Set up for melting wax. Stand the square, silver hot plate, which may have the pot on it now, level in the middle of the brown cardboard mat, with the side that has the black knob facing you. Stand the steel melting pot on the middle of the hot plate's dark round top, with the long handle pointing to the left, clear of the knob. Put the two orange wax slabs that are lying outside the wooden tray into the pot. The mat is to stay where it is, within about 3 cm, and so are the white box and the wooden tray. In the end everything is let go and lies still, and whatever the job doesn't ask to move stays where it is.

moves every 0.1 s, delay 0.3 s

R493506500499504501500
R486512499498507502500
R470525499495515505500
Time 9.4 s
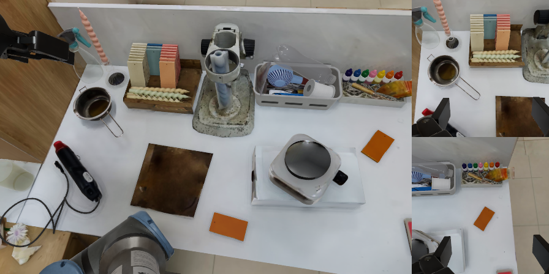C562 R603585316508589545599499484088 L423584342510588546599497484087

R460533498494520506500
R448543498492526508500
R445547498492528508500
R442549498491529509500
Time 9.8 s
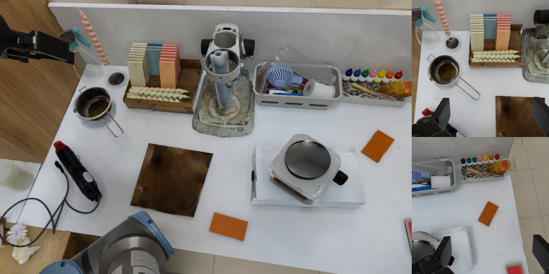C562 R596591315510591541596502472088 L423584342510588546599497484087

R441550498491529509500
R441550498491529509500
R441550498491530509500
R441549498491530509500
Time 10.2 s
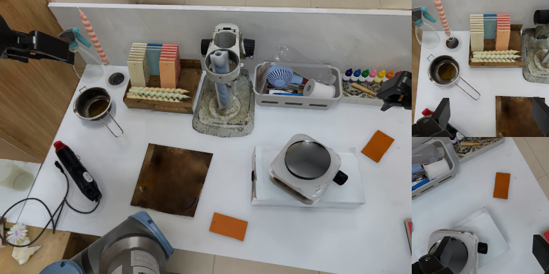C562 R576608314512596527580507440088 L423584342510588546599497484087

R440549497491529509500
R444547498491527509500
R449544498492525508500
R465534499494518506500
